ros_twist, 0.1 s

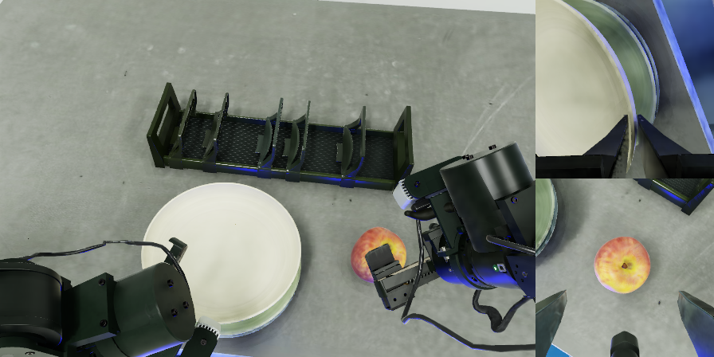R 237 -149 124, 41 26 -87, 54 -84 0, 88. L 143 113 91, 47 -19 -86, -79 34 -50, 7. Camera -36 -19 623, 58 8 -81, 14 -99 0

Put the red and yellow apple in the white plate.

right_twist: {linear: {x: 0.053, y: 0.028, z: -0.127}, angular: {x: 0.00, y: 0.00, z: 0.00}}
right_gripper: {position: 0.088}
left_twist: {linear: {x: 0.015, y: 0.002, z: -0.086}, angular: {x: -0.06, y: -0.08, z: -0.15}}
left_gripper: {position: 0.000}
